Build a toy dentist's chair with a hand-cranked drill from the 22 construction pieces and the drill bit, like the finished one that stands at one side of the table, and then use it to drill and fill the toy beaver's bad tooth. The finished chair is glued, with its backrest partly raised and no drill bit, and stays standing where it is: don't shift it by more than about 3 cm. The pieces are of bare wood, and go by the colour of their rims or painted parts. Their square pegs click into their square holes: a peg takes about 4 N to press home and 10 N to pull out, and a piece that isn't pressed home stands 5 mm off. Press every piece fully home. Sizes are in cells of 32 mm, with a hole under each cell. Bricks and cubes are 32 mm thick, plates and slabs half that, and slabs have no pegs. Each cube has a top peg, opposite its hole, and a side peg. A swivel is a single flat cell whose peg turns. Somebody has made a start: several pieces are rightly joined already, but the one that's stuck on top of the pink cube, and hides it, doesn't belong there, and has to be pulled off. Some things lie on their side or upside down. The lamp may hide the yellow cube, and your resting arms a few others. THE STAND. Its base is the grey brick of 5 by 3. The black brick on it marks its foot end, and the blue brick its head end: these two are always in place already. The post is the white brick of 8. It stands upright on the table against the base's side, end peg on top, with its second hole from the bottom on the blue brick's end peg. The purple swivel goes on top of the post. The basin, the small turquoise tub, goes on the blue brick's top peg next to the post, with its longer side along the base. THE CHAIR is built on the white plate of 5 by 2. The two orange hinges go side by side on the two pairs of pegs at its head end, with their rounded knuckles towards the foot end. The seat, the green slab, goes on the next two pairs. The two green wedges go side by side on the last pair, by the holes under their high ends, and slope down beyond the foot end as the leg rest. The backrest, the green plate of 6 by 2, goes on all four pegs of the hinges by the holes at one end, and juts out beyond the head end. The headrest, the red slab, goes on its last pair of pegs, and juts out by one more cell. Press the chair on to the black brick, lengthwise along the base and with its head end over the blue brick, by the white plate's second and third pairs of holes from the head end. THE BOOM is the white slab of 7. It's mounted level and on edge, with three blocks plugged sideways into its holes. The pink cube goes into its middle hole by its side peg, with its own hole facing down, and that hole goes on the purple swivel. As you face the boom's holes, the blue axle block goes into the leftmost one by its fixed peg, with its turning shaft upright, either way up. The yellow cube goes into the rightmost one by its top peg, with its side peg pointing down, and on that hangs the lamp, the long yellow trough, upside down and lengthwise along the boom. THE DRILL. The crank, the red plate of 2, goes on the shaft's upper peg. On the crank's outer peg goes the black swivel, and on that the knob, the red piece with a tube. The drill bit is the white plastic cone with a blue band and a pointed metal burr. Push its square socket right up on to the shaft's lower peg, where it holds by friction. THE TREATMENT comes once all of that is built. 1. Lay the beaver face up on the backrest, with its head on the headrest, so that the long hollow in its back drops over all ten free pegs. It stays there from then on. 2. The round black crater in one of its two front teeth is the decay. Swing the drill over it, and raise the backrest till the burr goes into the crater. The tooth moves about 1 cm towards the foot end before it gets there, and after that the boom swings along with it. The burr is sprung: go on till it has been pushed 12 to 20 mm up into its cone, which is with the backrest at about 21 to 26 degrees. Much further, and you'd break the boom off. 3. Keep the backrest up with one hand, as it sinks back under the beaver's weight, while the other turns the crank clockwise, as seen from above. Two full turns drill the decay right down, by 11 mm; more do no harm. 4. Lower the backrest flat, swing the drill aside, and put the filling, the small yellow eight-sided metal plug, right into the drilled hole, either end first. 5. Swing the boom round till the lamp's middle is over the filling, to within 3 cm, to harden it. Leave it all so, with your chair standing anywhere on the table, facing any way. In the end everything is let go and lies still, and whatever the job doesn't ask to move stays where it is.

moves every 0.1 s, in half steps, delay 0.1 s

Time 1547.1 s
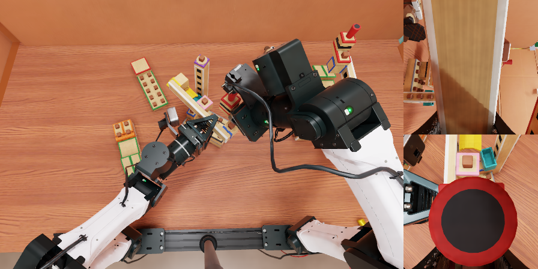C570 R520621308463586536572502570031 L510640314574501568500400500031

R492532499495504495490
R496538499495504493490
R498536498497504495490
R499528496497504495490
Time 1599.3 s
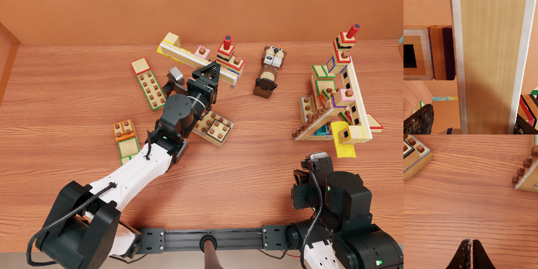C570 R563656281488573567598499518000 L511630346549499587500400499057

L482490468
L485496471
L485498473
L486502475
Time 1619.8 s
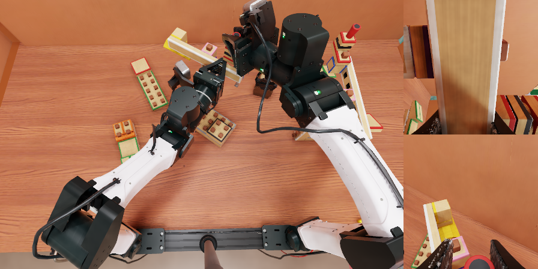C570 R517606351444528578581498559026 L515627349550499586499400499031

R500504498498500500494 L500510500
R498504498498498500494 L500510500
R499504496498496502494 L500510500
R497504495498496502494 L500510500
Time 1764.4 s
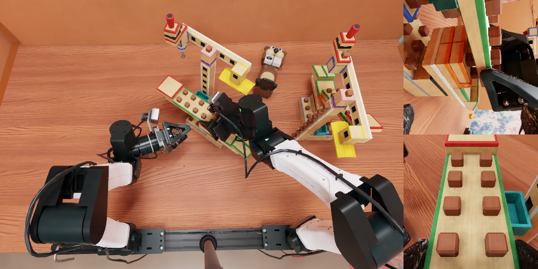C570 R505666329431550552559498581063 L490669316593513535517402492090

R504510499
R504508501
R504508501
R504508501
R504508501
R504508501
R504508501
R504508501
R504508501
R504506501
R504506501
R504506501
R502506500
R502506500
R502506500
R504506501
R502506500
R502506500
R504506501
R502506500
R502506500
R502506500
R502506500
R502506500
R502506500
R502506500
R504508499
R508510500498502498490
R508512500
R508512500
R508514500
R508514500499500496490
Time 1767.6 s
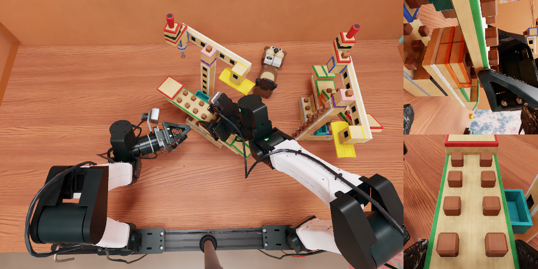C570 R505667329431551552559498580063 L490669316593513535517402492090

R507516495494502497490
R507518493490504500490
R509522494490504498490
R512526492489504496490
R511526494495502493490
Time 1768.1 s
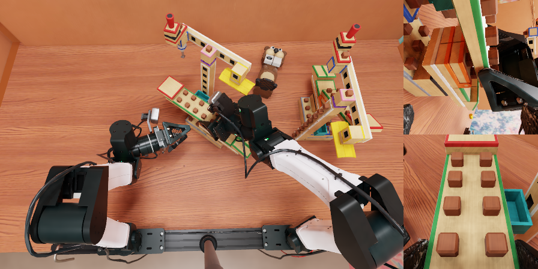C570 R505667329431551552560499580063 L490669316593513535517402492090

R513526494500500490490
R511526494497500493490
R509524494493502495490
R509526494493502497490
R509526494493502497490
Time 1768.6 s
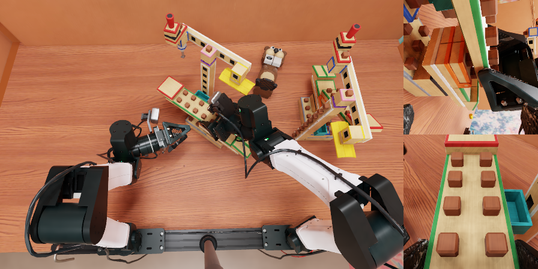C570 R505667329431551552559498580063 L490669316593513535517402492090

R509526494493502497490
R509526494493502497490
R509526494493502497490
R509526494493502497490
R509526494493502497490
R510524492493502497490
R507514493494502497490
R507504495494502497490
R505496495
R503484496498500498490
R502476498
R500468498502500500490
R500458500506500503490
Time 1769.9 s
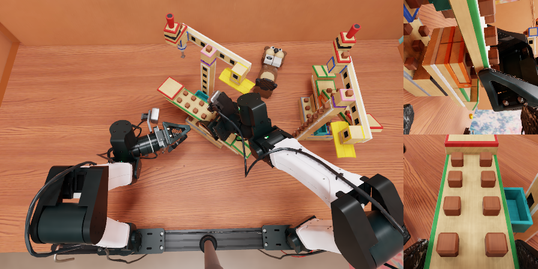C570 R505667329432553551560500580063 L490669316593513535517402492090

R498450502507500503490
R495450503507500505490
R495452503509498506490
R495452505511498506490
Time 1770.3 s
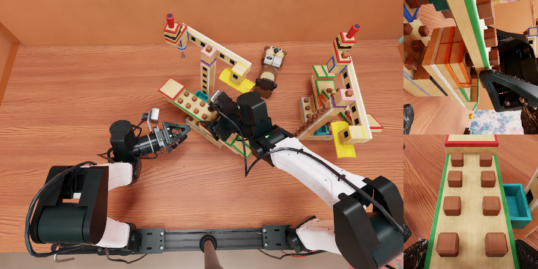C570 R505667329433555550560500580063 L490669316593513535517402492090

R495452505511498506490
R495452505511498506490
R495452505511498506490
R495452505511498506490
R493452505511498506490
R493456507511498506490
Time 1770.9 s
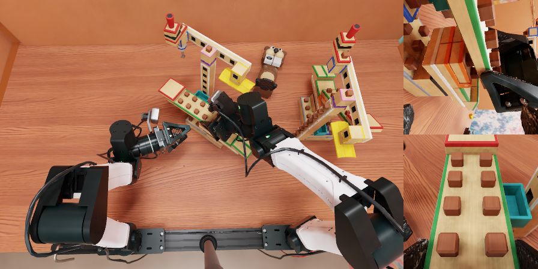C570 R505666329433555550560500580063 L490669316593513535517402492090

R495464505509498506490
R495476503506498503490
R495478503506498503490
R495478503506498503490
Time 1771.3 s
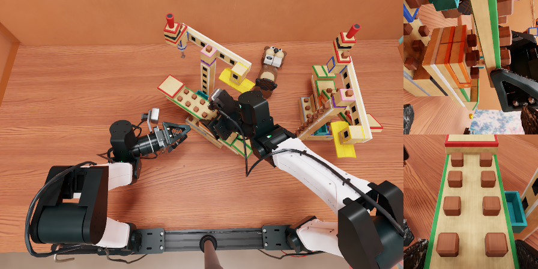C570 R505664329433554551560499580063 L490669316593513535517402492090

R495476505505498505490
R495476505505498505490
R495476505506498503490
R495476505506498503490
R495476505507498505490
R495478505507498505490
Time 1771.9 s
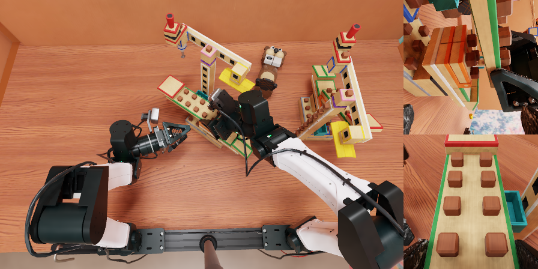C570 R505664329433554551560499580063 L490669316593513535517402492090

R495478503506498503490
R495480503506498503490
R495480503506498503490
R495480503506498503490
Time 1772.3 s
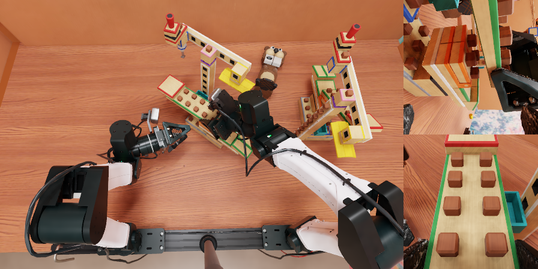C570 R505664329433554551560499580063 L490669316593513535517402492090

R495480503506498503490
R495478503506498503490
R495480503505498505490
R495478503505498505490
R498494502504498503490
R502504500
R504512499500498502490
R505524495
R506530491494498499490
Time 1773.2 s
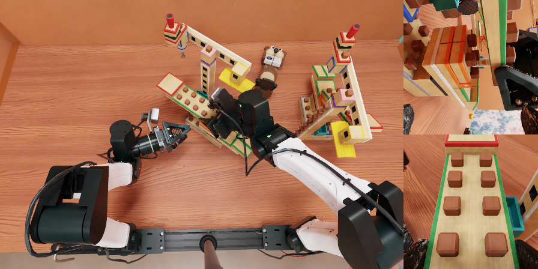C570 R505662330432552552560498580063 L490669316593513535517402492090

R506534489494496499490
R506536491496496501490
R503526493499494504490
R501516494501492504490
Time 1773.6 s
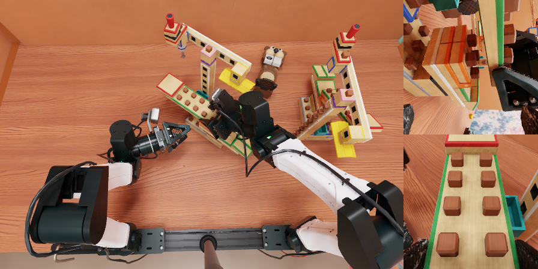C570 R505663330432551552560498580063 L490669316593513535517402492090

R501516494499494504490
R501520492498494502490
R503526493496496499490
R506526491494496499490
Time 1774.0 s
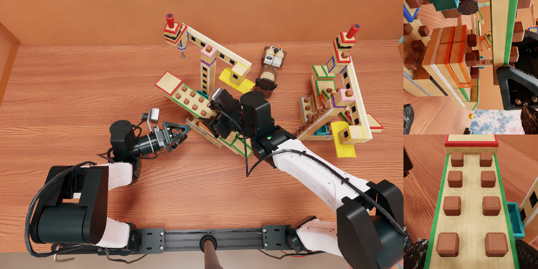C570 R504662330430548553559497581063 L490669316593513535517402492090

R505526493494496499490
R505526493494496499490
R505526493
R505526493
R505526493
R505526493
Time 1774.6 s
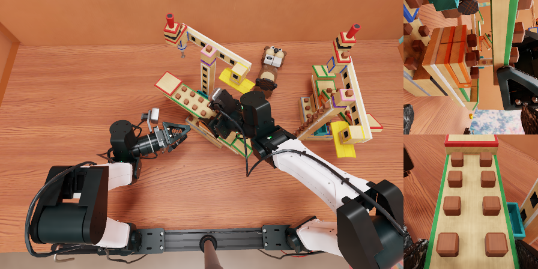C570 R504662330430548552558497581063 L490669316593513535517402492090

R505524493
R503516494
R500506498
hold
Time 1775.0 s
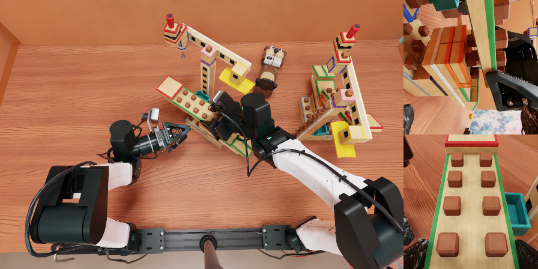C570 R505665329429550550557499582063 L490669316593513535517402492090

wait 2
R504506503
R507510503
R506510501
R502508498
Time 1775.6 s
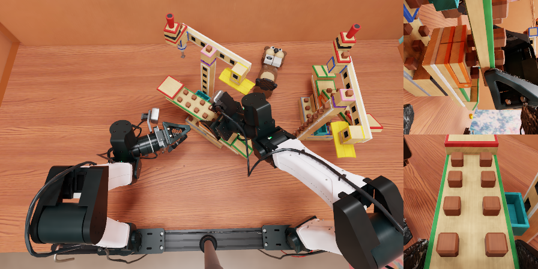C570 R506666329429550550557499582063 L490669316593513535517402492090

R500502500
R500500500
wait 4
R500496500502502500490
R500490498504504501490
R500492498504506501490
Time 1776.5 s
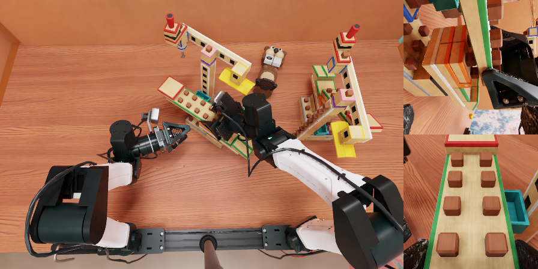C570 R506666329429550550557499582063 L490669316593513535517402492090

R502492498502508500490
R502488502502508500490
R502486502502506500490
R502490502
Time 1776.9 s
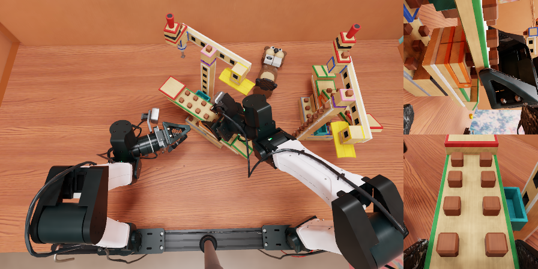C570 R506667329430550551558499581063 L490669316593513535517402492090

R502494502
R502494502
R502494502
R502494502
R502494502
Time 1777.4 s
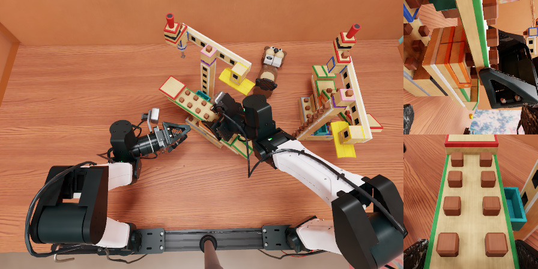C570 R507667329430550552559498581063 L490669316593513535517402492090

R500494500
R500494500
R500494500
R500494500
R500494500
R500494500
R502494502
R502494500
R500494500
R500494500
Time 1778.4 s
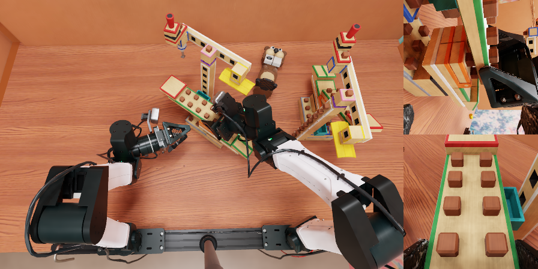C570 R507667330431550552560498580063 L490669316593513535517402492090

R500494500
R500494500
R500494500
R500494500
R498494498
R496494497
R497496495
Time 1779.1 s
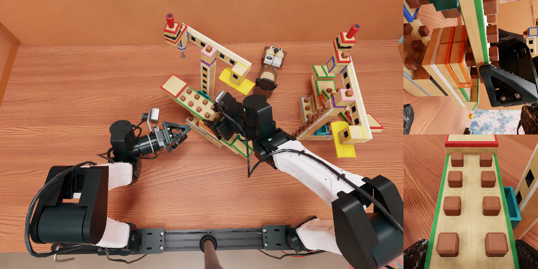C570 R507667330432550554561498579063 L490669316593513535517402492090

R495496495
R495496495
R494494497
R495496495
R497500495498498500490
R499506496
R499508496496500497490
R499510494
R497510493
R498510491
R496510491
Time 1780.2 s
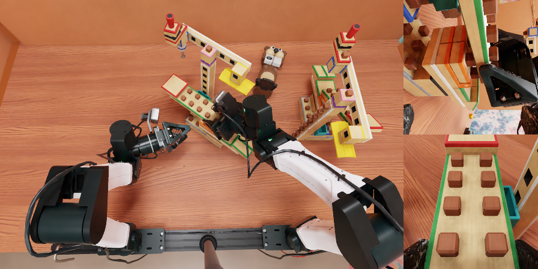C570 R508667330433550554561497579063 L490669316593513535517402492090

R496510491496496499490
R494510491
R494510491496496499490
R492510488496496499490
R492510488496496499490
R492510488496496499490
R490510488496494499490
R490510488496494499490
R492510488496494499490
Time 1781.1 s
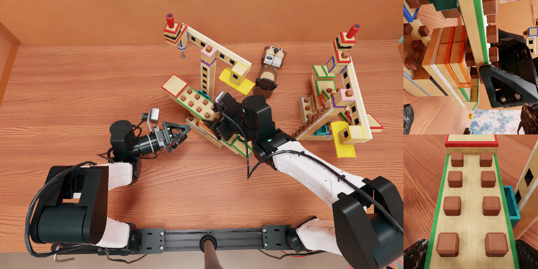C570 R507667330433550554562497579063 L490669316593513535517402492090

R492510488496494499490
R490510488496494499490
R490510488496494499490
R490510488496494499490
R492510488496494499490
R492510488496496499490
R494510491496496499490
R494510491
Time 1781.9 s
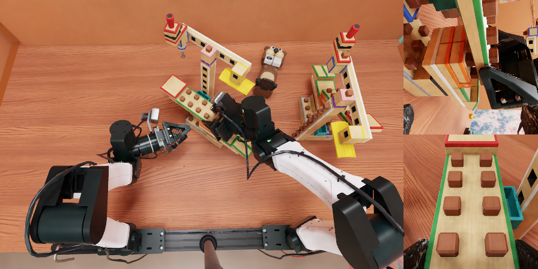C570 R507667330432550554561497579063 L490669316593513535517402492090

R495508493
R497508493
R497508493
R499508496
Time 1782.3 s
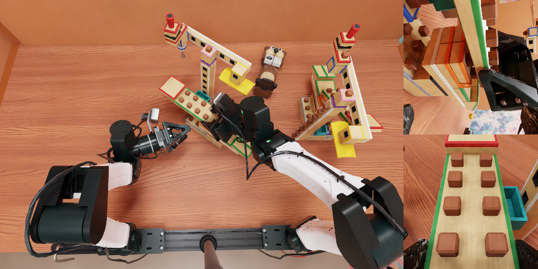C570 R506667329432550553561497580063 L490669316593513535517402492090

R499508496
R499508496
R499508496
R499508496
R499508496
R499508496
R499508496
R501508496
R501508496
R501508496
R501510496494502499490
R503510496
R504512499496504497490
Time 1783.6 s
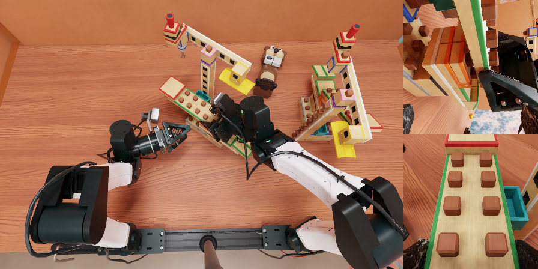C570 R506667329432550553560498580063 L490669316593513535517402492090

R504512499496504497490
R506512501497504495490
R508514501497504495490
R508514501497506495490
R508514501497506495490
R508516500495506495490
R507514497495502495490
R503514494494500497490
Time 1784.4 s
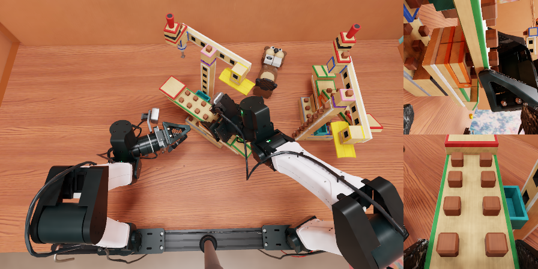C570 R506667329432551553561499579063 L490669316593513535517402492090

R501512494
R500512492494498499490
R501514494494500497490
R505516495495500495490
R507516497495502495490
R510516500497504493490
R507516497495502495490
R505516495495500495490
R505516495495500495490
R505514495495500495490
R505514495495500495490
R505516495494500497490
R505516497
R505518497495502495490
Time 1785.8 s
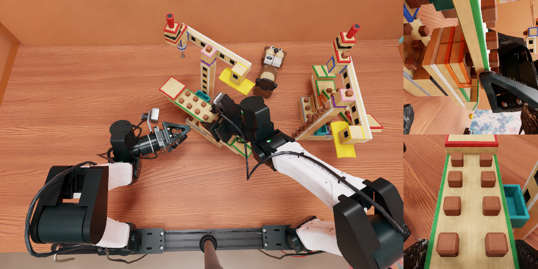C570 R506667328432551553561499579063 L490669316593513535517402492090

R505518497495502495490
R505518497495502495490
R504518499495502495490
R504518499495502495490
R504516499
R504516499 L510492502495496503500
R504516499 L518484503491490504500
R504516499 L532460502490478510500
R504516499 L538442503489466514500
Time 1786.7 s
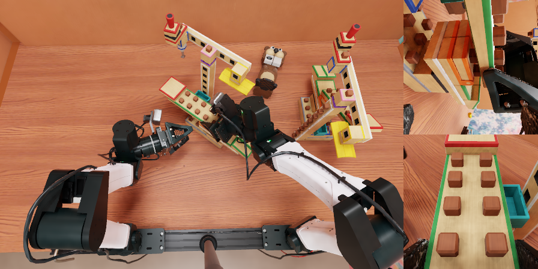C570 R506667328432551553561499579063 L492669314592517535519402499090

R504514499 L532438494489456516500
R504516499 L518442491487448516500
R504514499 L495452483487440516500
R504516499 L480458476487436516500
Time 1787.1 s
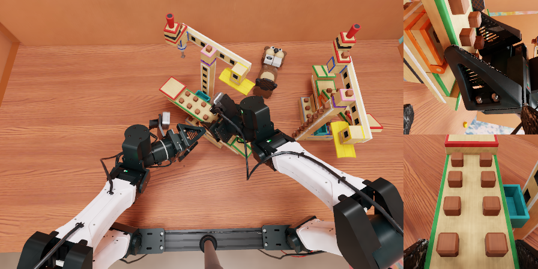C570 R506667328432551552561499579063 L500660308584529545527404510090

R504514499 L468472484493434513500
R504514499 L462484495496432511500
R504514499 L466514516496430511500
R504514499 L470532529496430509500
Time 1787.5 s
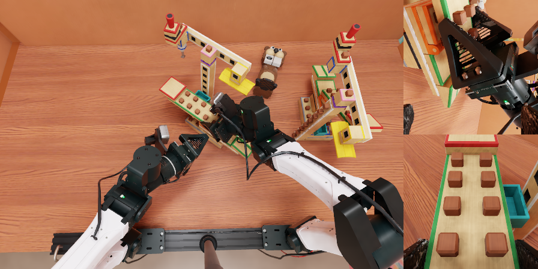C570 R506667328432551552561499579063 L501654301569537562531407520090

R504514499 L469532533499442508500
R504514499 L468534529501444506500
R504514499 L471534523503448507500
R504514499 L477530516503452505500
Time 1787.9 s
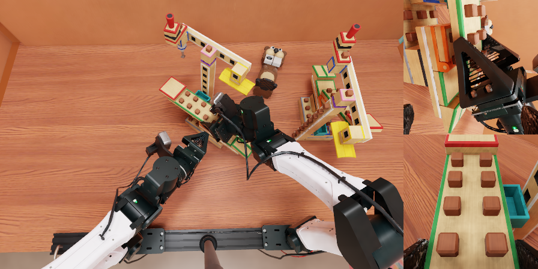C570 R506667328432551552561499579063 L501658304552538576529408527090

R504516499 L471528511506452503500
R504514499 L473524505510452502500
R504516499 L471522503510454502500
R504514499 L467520500508458501500
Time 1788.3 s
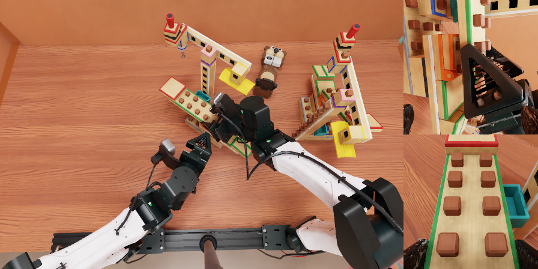C570 R506667328432551552561499579063 L502660304538535585525407528090

R504516499 L466514498510460502500
R504516499 L470510498508470501500
R504516499 L471508501504478501500
R504514499 L475508503502484500500
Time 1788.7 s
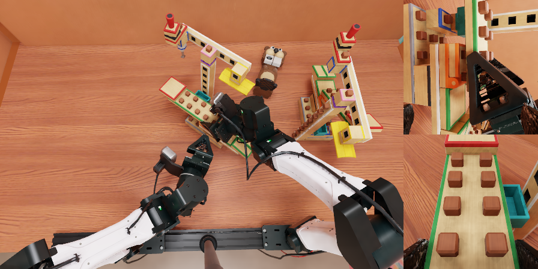C570 R506667328432551552561499579063 L500662304526532591521406527090

R504516499 L482508501502490502500
R504514499 L486508499500492502500
R504514499 L488508500500492502500
R504514499 L488508498500494502500
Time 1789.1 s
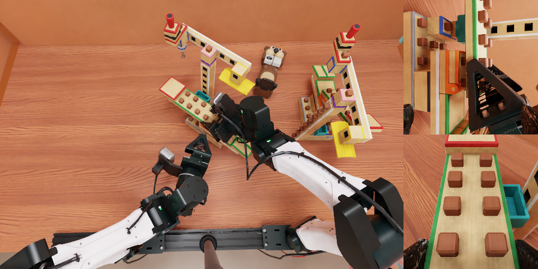C570 R506667328432551552561499579063 L499661304523531592520406527090

R504514499 L488508498500494502500
R504514499 L490510498
R504514499 L490508498
R504514499 L490508498
R504514499 L490510498
R504514499 L490510498
R504514499 L490508498
R504514499 L490508498
R504514499 L490508498
R504514499 L490508498
R504514499 L490510498
R504514499 L490510498
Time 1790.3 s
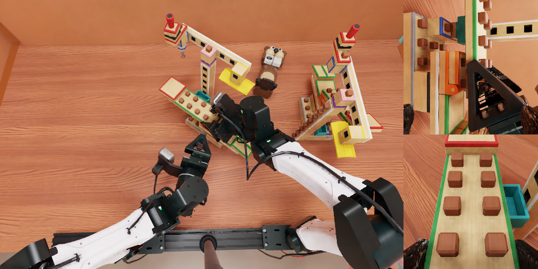C570 R506667328432551552561499579063 L499661304523531592519406527090

R504514499 L492508499
R504514499 L494508499
R504514499 L494508499
R504514499 L494506499
R504514499 L494506499
R504514499 L494506499
R502508500498502500490 L494506499
R500500500500500500490 L494506499
R500498502 L496506499
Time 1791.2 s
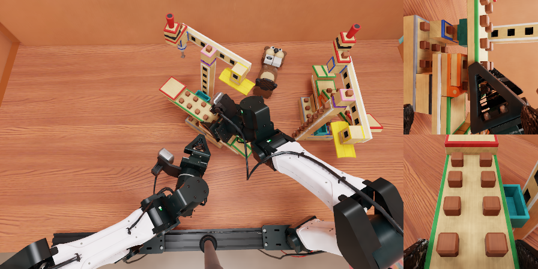C570 R506667328432551552561499579063 L498662304521531593520406527090

R498498502502500500490 L498504500
R497494504
R497494504504500503490
R497492506
R497490506506500503490
R497490506506500503490
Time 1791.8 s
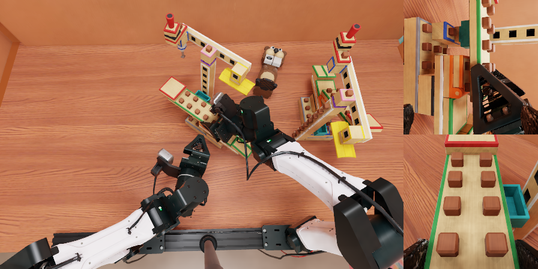C570 R506667328432551552561499579063 L498662304521532593520406528090

R497490506506500503490
R497490506506500503490
R497490506506500503490
R497490506506500503490
R497490506506500503490
R497490506
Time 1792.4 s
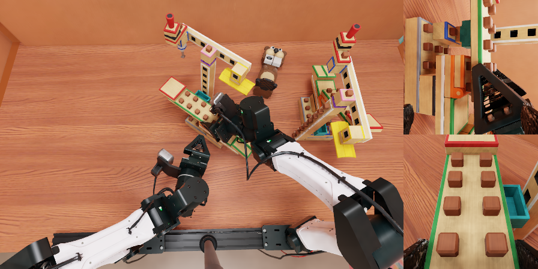C570 R506667328432551553561499580063 L498663304520532593520406528090

R497490506
R499490506
R499490506
R499492506
